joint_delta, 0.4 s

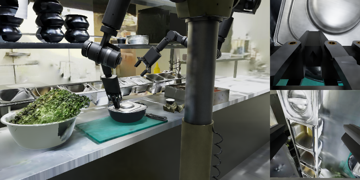R joints -77 99 74 -97 0 69 100, 565 -89 279, 64 27 -72, -75 1 -66, 76. L joints -103 -73 143 -92 -29 66 22, 412 209 107, 13 -36 -93, -94 -34 0, 0. Camera -590 922 444, 75 -63 -19, -65 -76 0

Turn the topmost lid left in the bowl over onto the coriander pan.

R505500503503502504498501 L510505498487508503487500
